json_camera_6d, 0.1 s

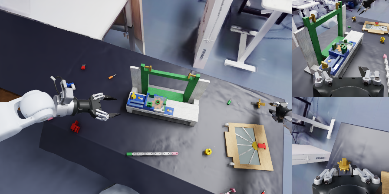R 606 47 888, 17 -19 97, 4 98 18, 27. L -123 41 774, 78 5 62, 28 86 -42, 72. Camera 898, 0 -44 -90
{"right": {"position": [0.606, 0.047, 0.888], "rotation": [0.985, -0.008, -0.173, 0.041, 0.982, 0.185], "gripper": 0.027}, "left": {"position": [-0.123, 0.041, 0.774], "rotation": [0.555, -0.506, -0.660, 0.285, 0.861, -0.422], "gripper": 0.072}}

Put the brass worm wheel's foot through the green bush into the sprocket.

{"right": {"position": [0.608, 0.047, 0.898], "rotation": [0.985, -0.016, -0.170, 0.047, 0.982, 0.184], "gripper": 0.028}, "left": {"position": [-0.123, 0.041, 0.774], "rotation": [0.555, -0.507, -0.660, 0.284, 0.861, -0.422], "gripper": 0.071}}
